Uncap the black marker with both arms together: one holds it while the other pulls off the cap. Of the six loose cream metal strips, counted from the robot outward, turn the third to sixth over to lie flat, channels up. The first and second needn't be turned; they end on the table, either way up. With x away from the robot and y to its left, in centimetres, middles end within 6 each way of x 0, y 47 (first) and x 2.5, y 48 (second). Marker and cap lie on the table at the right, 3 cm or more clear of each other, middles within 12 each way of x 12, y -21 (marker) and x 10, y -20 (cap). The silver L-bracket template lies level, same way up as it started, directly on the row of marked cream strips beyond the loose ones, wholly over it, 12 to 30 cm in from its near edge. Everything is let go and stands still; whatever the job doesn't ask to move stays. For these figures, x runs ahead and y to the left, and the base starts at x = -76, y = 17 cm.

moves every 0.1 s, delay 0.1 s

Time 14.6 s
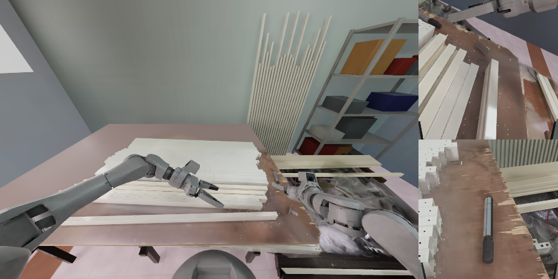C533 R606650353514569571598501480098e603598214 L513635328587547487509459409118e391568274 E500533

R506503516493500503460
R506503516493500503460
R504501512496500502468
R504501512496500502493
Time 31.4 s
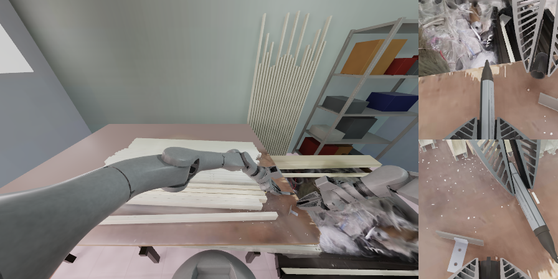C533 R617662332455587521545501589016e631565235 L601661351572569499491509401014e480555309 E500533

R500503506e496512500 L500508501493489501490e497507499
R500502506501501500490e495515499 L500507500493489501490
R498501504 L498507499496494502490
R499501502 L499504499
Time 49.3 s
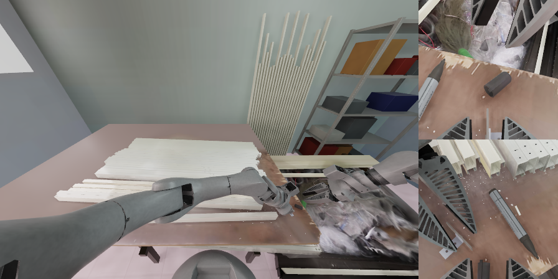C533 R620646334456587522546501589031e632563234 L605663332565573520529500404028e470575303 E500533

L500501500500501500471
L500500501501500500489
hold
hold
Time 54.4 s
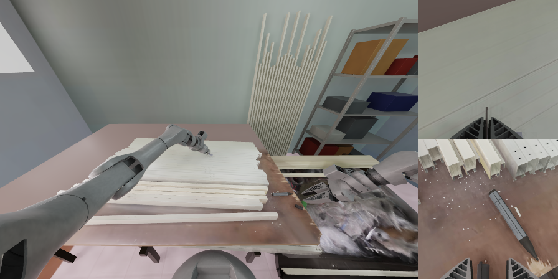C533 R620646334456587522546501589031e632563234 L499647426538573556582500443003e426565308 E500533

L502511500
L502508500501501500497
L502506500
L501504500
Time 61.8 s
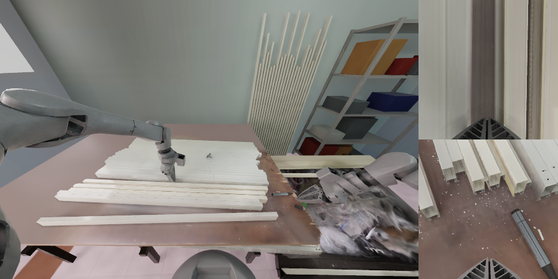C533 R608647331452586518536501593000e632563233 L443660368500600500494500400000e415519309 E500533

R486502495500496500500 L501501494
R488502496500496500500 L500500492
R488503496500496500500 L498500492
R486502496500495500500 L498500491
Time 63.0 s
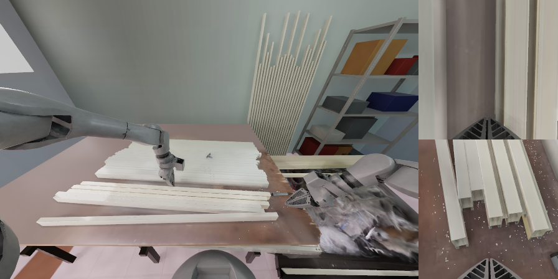C533 R592648326448585511521501598000e632563233 L444660361501600501494501400000e410517306 E500533

R487502496500496500500 L498502486
R486500497501496501500 L498502486
R486500497501496501500 L497502486
R485501496500496501500 L497503485
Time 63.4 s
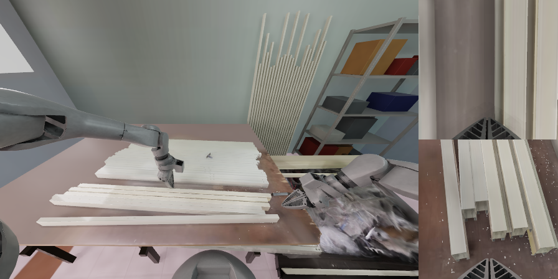C533 R587649324447585508515501599000e632562234 L444660357501600502493502400000e408517304 E500533

R485500497500496501500 L498503486
R487499499501496501500 L498498490
R489499499501497501500 L498493494
R491499499e499506501 L499490497
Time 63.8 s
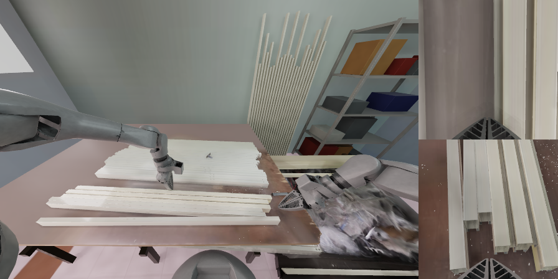C533 R584650323446584506511501599000e632562234 L443659355500600501493501400000e407516303 E500533

R491499499500498500500e498507501 L499491499
R493498500 L499492500
R495498501501498500500 L499493499
R496500500 L499493498499499500524
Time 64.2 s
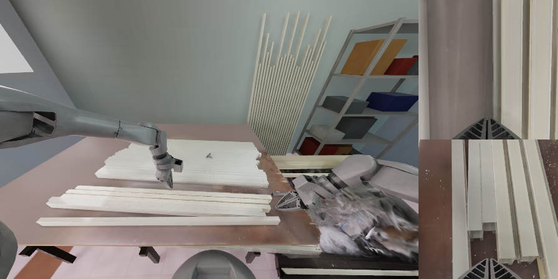C533 R580649323446584504509501600000e632563235 L443655355500600501493501400000e406514302 E500533

R497500500 L499494497499499500524
R497500500500499500500 L499494498500498500517
R497500500 L499495497
R496499501501499500500e498506501 L499496497
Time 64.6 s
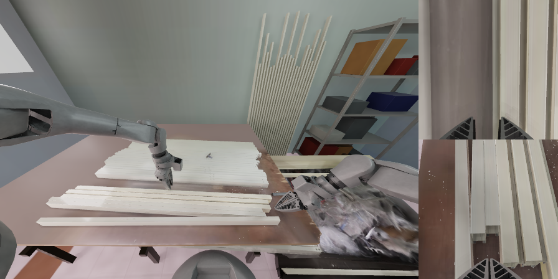C533 R580650322446584503508501600000e632563235 L443653355500600501494501400021e406513302 E500533

R496499501e498507500 L500496497
R497499500500499500500 L499496497
R498500499 L499497497
R498499500 L499497497
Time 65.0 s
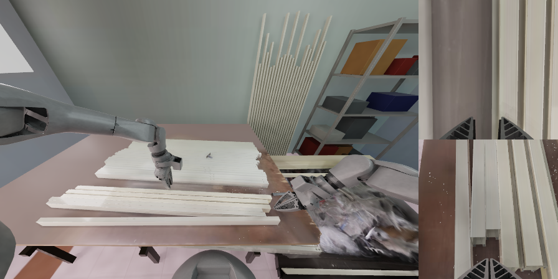C533 R578650322446584503507500600000e632564235 L443651355500600501494501400021e405512301 E500533

R497499500 L500498497
R497500499500499501500 L499498497
R497500499e498506500 L499498497
R498499501e498506500 L499497497
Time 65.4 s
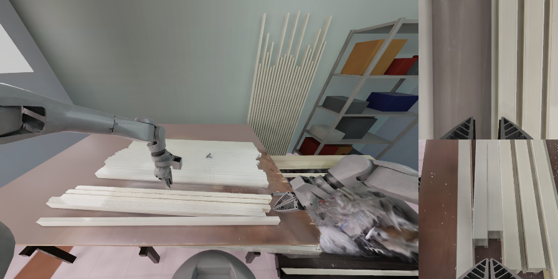C533 R577650321445584503506501600000e632565235 L443650354500600501494501400021e405511300 E500533

R498498502 L499498497
L499498497
R499500499500499499500 L499498497
R499500499 L499497497
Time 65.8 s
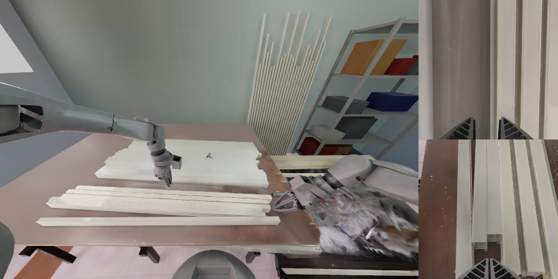C533 R577650322445584503505500600000e631565235 L443649354500600501494501400021e405511300 E500533

R499500500 L499498497499498500500
R499501500500499500500 L499498498
L500498498
hold
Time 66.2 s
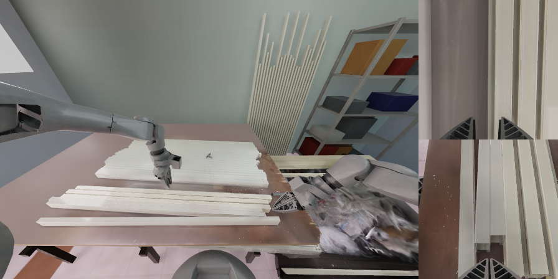C533 R576650321445584502504501600000e631565235 L442649354500600500495500400021e404510300 E500533

R500498501
R500499501
hold
hold
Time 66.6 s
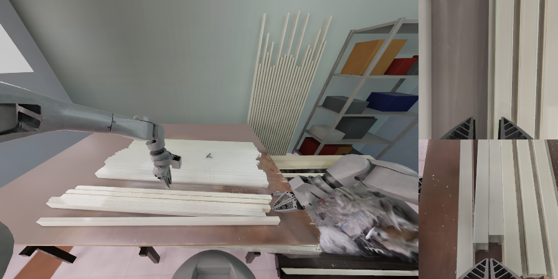C533 R576650321445584502504500600000e631565236 L442649353500600500496500400021e404510300 E500533

hold
hold
R496505500
R493510500
R492511502
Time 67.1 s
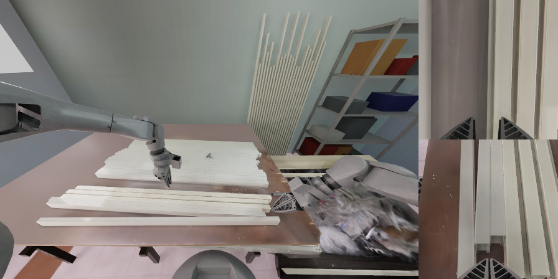C533 R575652321445584502505501600000e631566236 L442649353500600500496500400021e404510300 E500533

R495505503
R495505503e497510499
R493509502501501499500e496513498
R494505504
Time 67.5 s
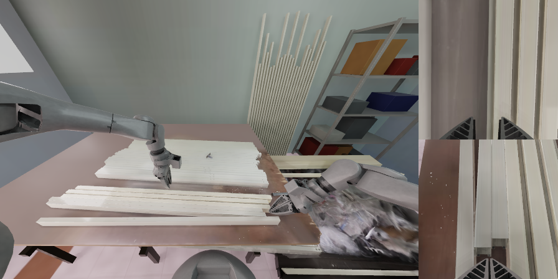C533 R572656321445584502505501600000e631567237 L442649353500600500496500400021e404510300 E500533

R496506502
R497508501
R498506502e496509500
R499503502e496510500
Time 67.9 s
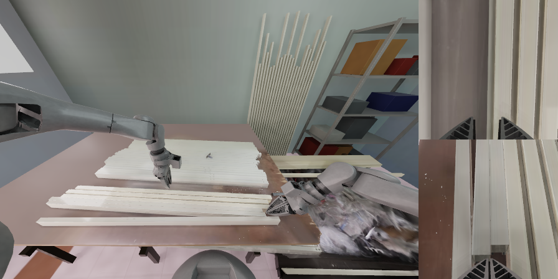C533 R571659322446584503505500600000e630569237 L442649353500600500496500400021e404510300 E500533

R498500506
R500501509
R500499511
R498497508
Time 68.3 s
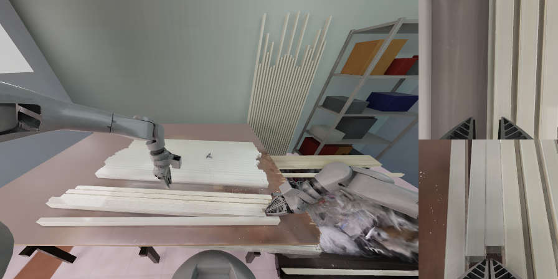C533 R570659323446584502505501600000e629571238 L442649353500600500496500400021e404510300 E500533

R493498505
R487499502e497507502
R490498502e497507501
R496499501
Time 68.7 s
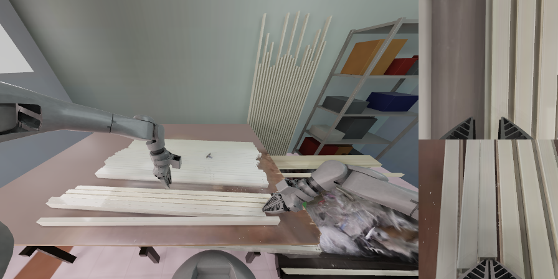C533 R567659325446584503506500600000e629572239 L442649353500600500496500400021e404510300 E500533

hold
R500501498500499500540
R500501496500499500540
R501501497500500500540
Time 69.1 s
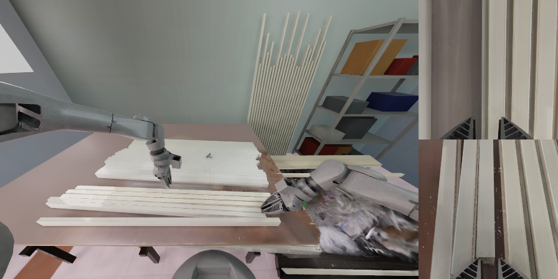C533 R566658325445584503505500600035e629573239 L442649353500600500496500400021e404510300 E500533

R502502498500500499523
R501502498500500499514
R501502499500500499505
R502502499
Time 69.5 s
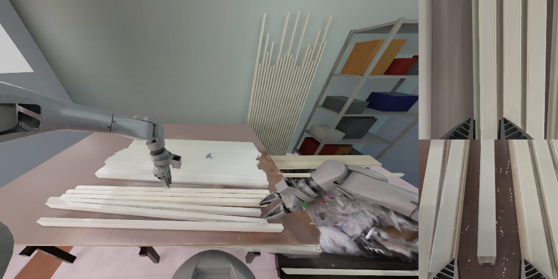C533 R566658324445584503505500600056e629573239 L442649353500600500496500400021e404510300 E500533

R502501500
R501501500
L501500499500499500500
L503500497
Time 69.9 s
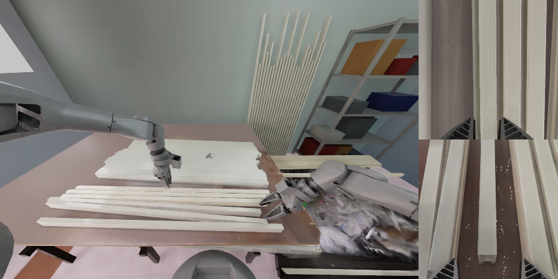C533 R567659324446584503505500600056e629572239 L443648353500600500497500400021e404510300 E500533

R504495500500500500495 L502500499
R507490500500500500495
R505492497
R501491495499500501495
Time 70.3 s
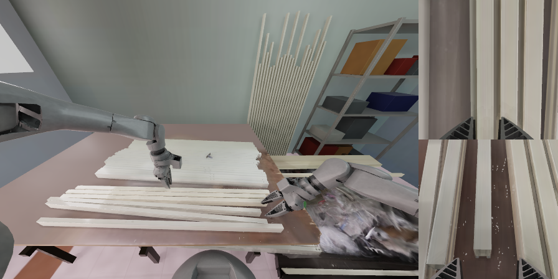C533 R569656325447584504505499600051e629571238 L443648353500600500497500400021e404510300 E500533

R500487496499500501495
R499486496
R499486496
R500486496
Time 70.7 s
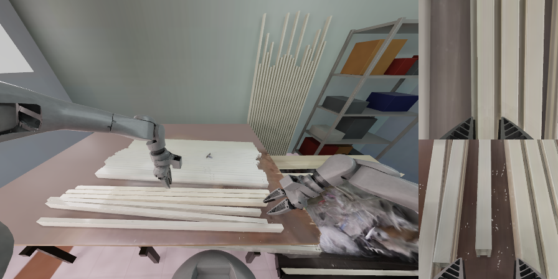C533 R570650325447584504505499600046e630570238 L443648353500600500497500400021e404510300 E500533

R499491496
R494492496500500503500
R491488497501500505500
R489487495502499505500e500499491
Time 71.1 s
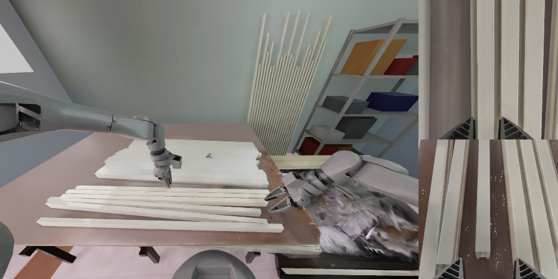C533 R569646325445583505506498600046e630570236 L443648353500600500497500400021e404510300 E500533

R489487495502499505500e501497491
R489489494502499505500
R489488496502500505500
R491491496501500504500
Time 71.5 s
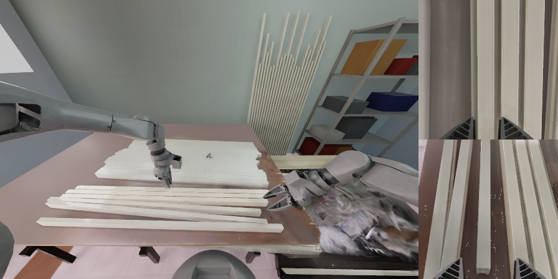C533 R566641324440580508505494600046e630570233 L443648353500600500497500400021e404510300 E500533

R491491496505499504500e499499485
R489488498510499504500e497500475
R487491493511499504500
R491495493507499503500
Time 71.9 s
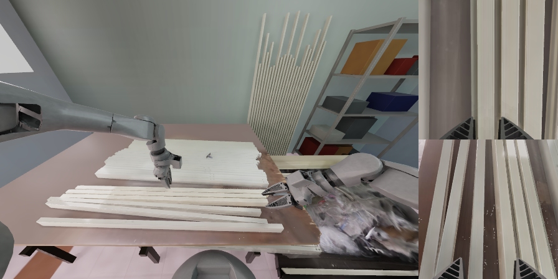C533 R563636324436575517504481598046e628571225 L443648353500600500497500400021e404510300 E500533

R491494495507499504500e497498480
R491490499511499504500e497496477
R488491494511499504500
R492495495507499503500
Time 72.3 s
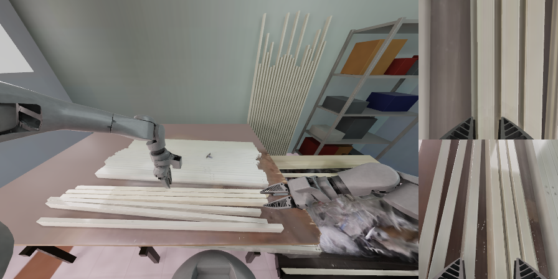C533 R559633324433570526504469595046e626572218 L443648353500600500497500400021e404510300 E500533

R492494497508499503500
R490491500511499503500e493502481
R488489498512499504500e491502479
R488491497513498504500
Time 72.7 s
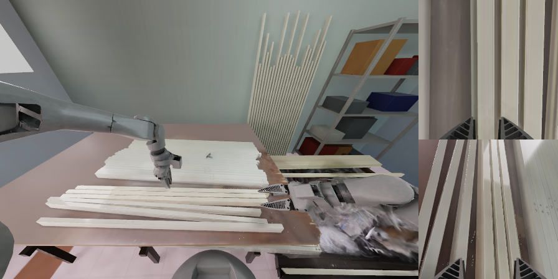C533 R556630324430563535504456590046e623574210 L443648353500600500497500400021e404510300 E500533

R487491498514497504500
R488492498512497503500
R489493499512498503500
R489494500512498503500
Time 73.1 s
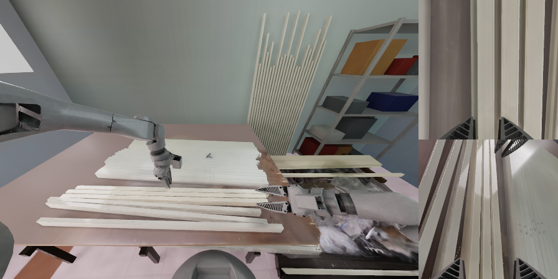C533 R550627323426552543503438579046e618577204 L443648353500600500497500400021e404510300 E500533

R490493501511498503500
R493494501508499503500
R493495501507499502500
R493496501507498502500
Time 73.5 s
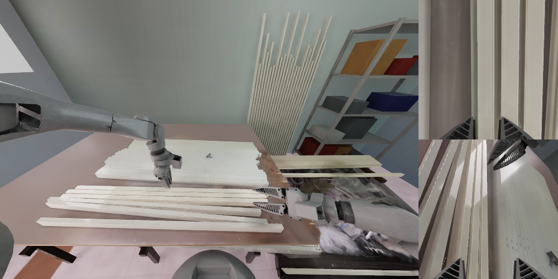C533 R547625323423544547503430571046e615581201 L443648353500600500497500400021e404510300 E500533

R492495501507498502500
R494496502507499502500
R494496501507499502500
R495496501506499501500
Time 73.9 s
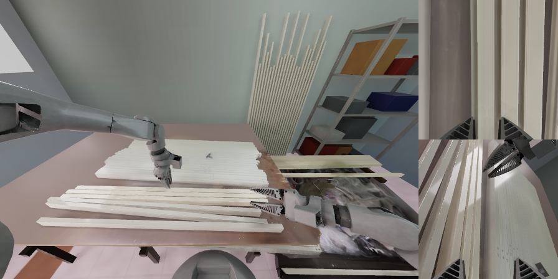C533 R544624324422539549503424565046e612583201 L443648353500600500497500400021e404510300 E500533

R496497501503499501500
R496497501503499501500
R496497501504499501500
R496498501504500501500
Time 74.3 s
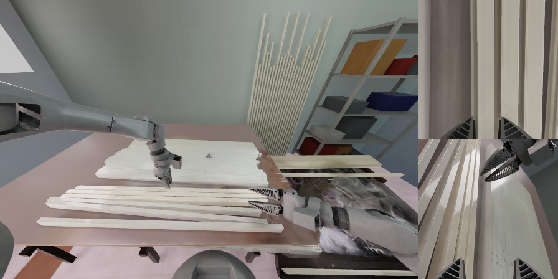C533 R543623324421536550502420561046e610585201 L443648353500600500497500400021e404510300 E500533

R497498501503500501500
R496497500503499501500
R497498501503499501500
R497498501
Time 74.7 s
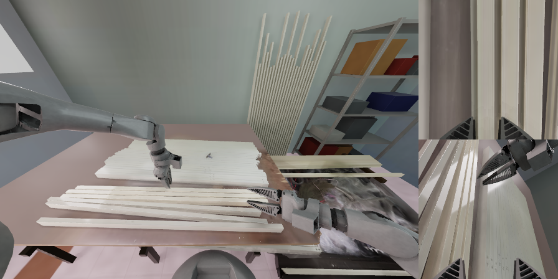C533 R541623324420533550502418558046e609586201 L443648353500600500497500400021e404510300 E500533

R497498501502500501500
R497498500503499501500
R497498500
R498498501502500500500
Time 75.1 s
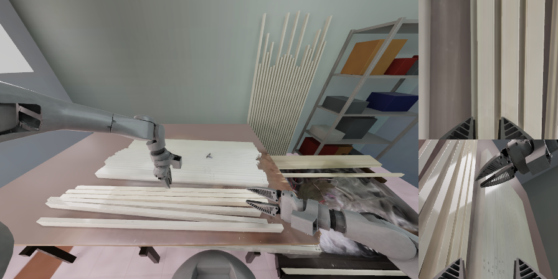C533 R540623324420531550502417556046e608588201 L443648353500600500497500400021e404510300 E500533

R497498501502500500500
R496497500503499501500
R496497500503499501500
R498498501
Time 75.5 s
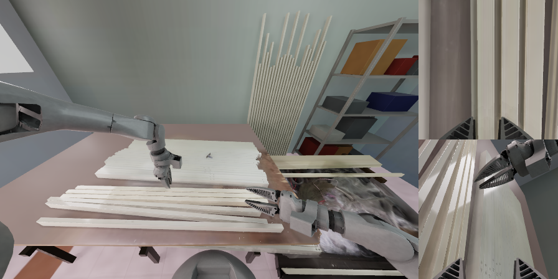C533 R539622324419530551502415553046e607589201 L443648353500600500497500400021e404510300 E500533

R497498501502499501500
R497498500
hold
hold
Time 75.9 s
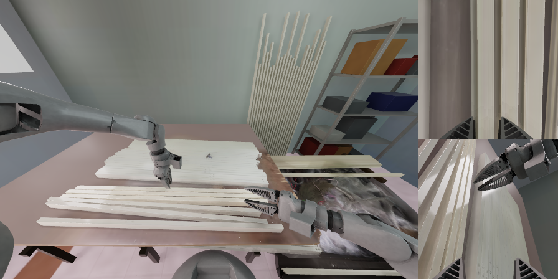C533 R539622324419529551502414552046e606590202 L443648353500600500497500400021e405510300 E500533

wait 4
R494499500505499501500 L500505500500499500500
R488498500510498501500 L499510501
R486495501512497501500 L499512500
R490494502509498502500 L501510500
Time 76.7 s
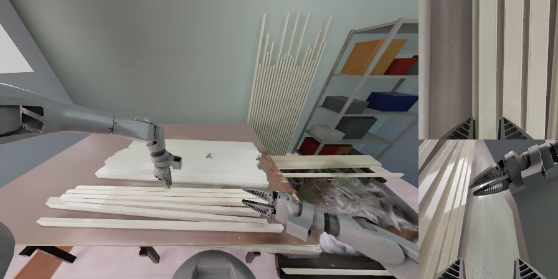C533 R535622323417523551501409542046e602594203 L442651353500600500498500400021e405512301 E500533

R490494502508499501500 L502507500
R487496501510500500500 L503505500
R484494501511499501500 L503504500
R485493501510499501500e485509502 L503504500
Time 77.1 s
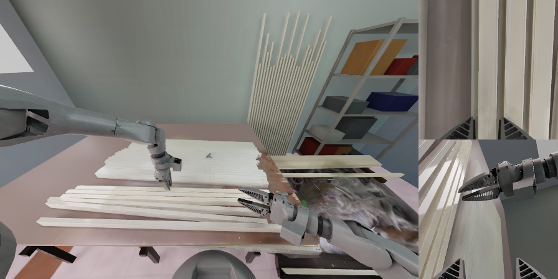C533 R530621323416515552501404530046e594599204 L442654353500600500498500400021e405513301 E500533

R487494502510500500500e487506500 L502504500
R486495500510500500500 L502504500
R484494500510500501500 L502503500
R485493501510500501500 L503503500
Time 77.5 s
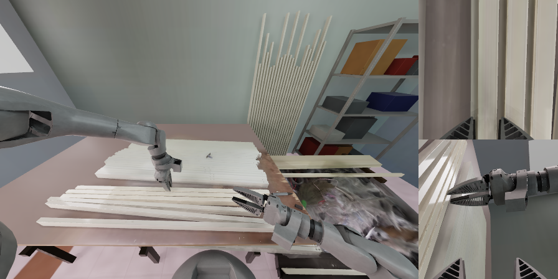C533 R524621324416509553500401516046e588602204 L442655353500600500498500400021e406514302 E500533

R491493502506500500500e503497496 L503502500
R492494502507501500500e509494494 L502502500
R489500499508500498500 L502503500
R487497499509500500500 L502503500
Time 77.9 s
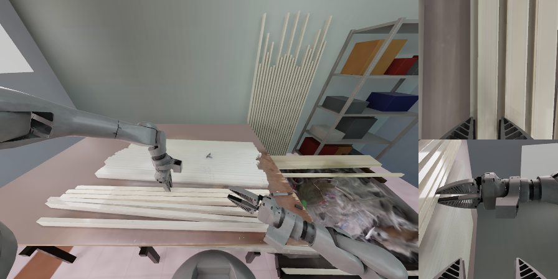C533 R519619324416502554500400504046e584603204 L442657353500600500498500400021e406515302 E500533

R486495501510500500500 L503503500
R491495501507500500500e503498497 L503502500
R492494502507501500500e507496496 L502501499500500500478
R490499500508500499500 L502500499500500500478
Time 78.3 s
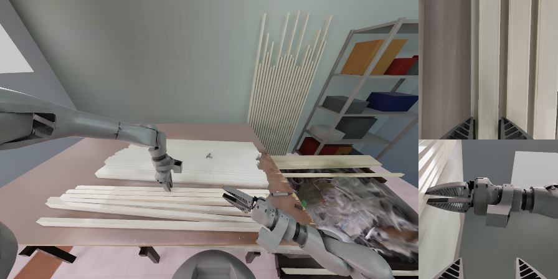C533 R515618324416497554500400493046e582604203 L442657353500600500498500400017e406515303 E500533

R487498500509500499500 L502500499500500500483
R487497502510501499500 L501500499500500500483
R487495502511501499500 L501497499500500500483
R487494502511500499500 L500494499
